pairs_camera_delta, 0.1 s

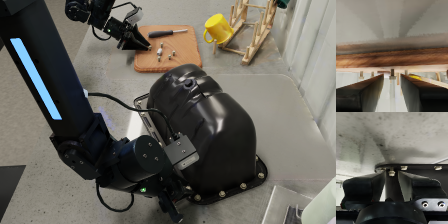R 35 153 634, 70 31 64, -39 -59 71, 23. L -74 -218 1054, 86 46 22, 16 -65 74, 24. Camera 545, 0 -76 -64

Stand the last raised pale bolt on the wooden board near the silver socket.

R: position x=+1 y=+2 z=+1 rotation rx=-0.5 ry=+0.2 rz=+0.0 grip=+1 | L: position x=-4 y=-11 z=-8 rotation rx=+0.0 ry=+0.3 rz=-0.4 grip=+1
